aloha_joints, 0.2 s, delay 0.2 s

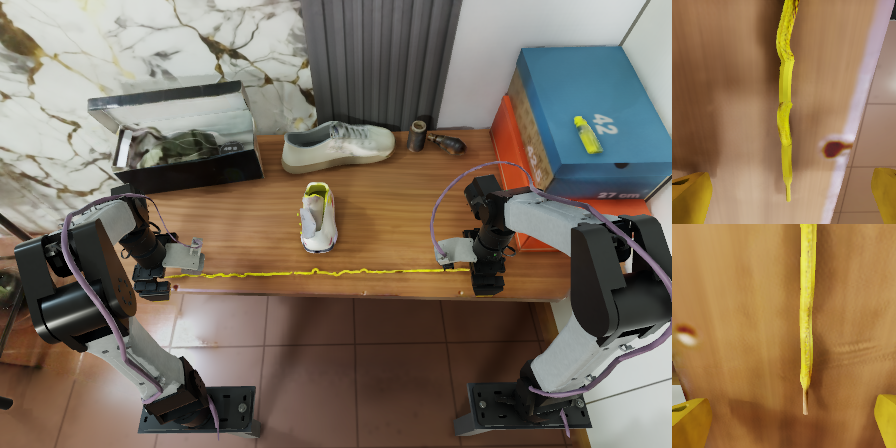R joints 11 100 56 -49 0 -79, 271 -260 16, -4 -2 -100, 100 -1 -4, 83. L joints 21 103 60 -49 0 108, 273 416 16, -3 0 -100, -100 -6 3, 83. Camera -96 27 844, 51 2 -86, -1 -100 -3
[0.367, 1.799, 1.052, -0.856, -0.008, 1.878, 0.88, 0.185, 1.746, 0.986, -0.849, 0.007, -1.378, 0.88]

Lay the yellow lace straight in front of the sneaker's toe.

[0.370, 1.659, 1.246, -1.179, -0.003, 1.890, 1.00, 0.197, 1.600, 1.197, -1.179, 0.003, -1.367, 1.00]
